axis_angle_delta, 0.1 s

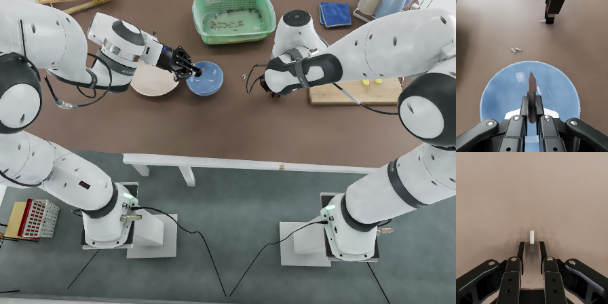R 395 -152 16, 1 0 -100, 12 -99 0, 21. L 417 126 88, 7 -76 -65, -100 -10 0, 11. Camera -199 -11 923, 37 2 -93, 5 -100 0

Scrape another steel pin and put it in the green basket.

right position: 0.4 0.1 -0.6; rotation: -0.33 0.89 -0.31 0.7; gripper: 2.0
left position: 0.0 0.0 0.0; gripper: 0.0
